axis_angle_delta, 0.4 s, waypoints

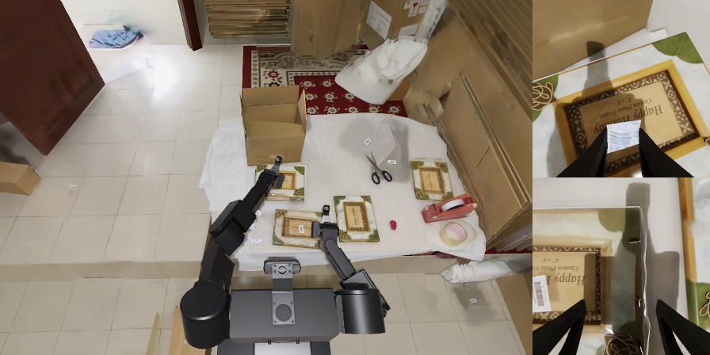R 422 -220 53, 44 -4 -90, -10 -100 0, 65. L 676 -24 99, 57 -28 -77, -43 -90 1, 27. Camera -151 50 1344, 55 -1 -83, -2 -100 0

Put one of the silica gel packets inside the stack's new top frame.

right position: 0.6 -0.1 2.5; rotation: -0.17 -0.97 0.20 1.6; gripper: 6.6
left position: 0.0 0.0 0.0; gripper: 2.1
